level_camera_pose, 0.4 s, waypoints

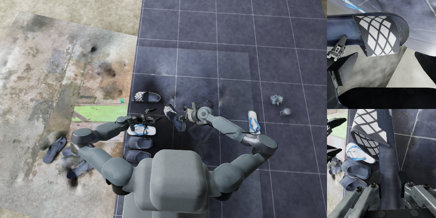R 126 1285 316, -47 88 9, 87 45 20, 23. L -20 1305 373, 90 24 36, -43 44 79, 97. Camera 1541, 1 95 30, 100 -1 0
R531821329453588509587545520023 L495826343590524536457544579097

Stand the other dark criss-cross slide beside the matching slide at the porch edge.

R531821329453588509587545519000 L511829349591523533460542581097
